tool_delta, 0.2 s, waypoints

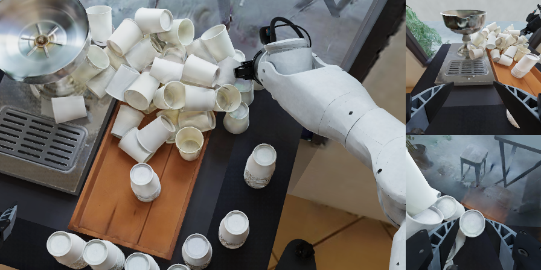R 130 1007 541, -10 87 49, 98 0 19, 44. L -387 909 216, 28 59 76, 94 -2 -33, 80. Camera 1061, 0 93 36, 100 0 0

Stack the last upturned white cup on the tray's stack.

R518501469499500500499
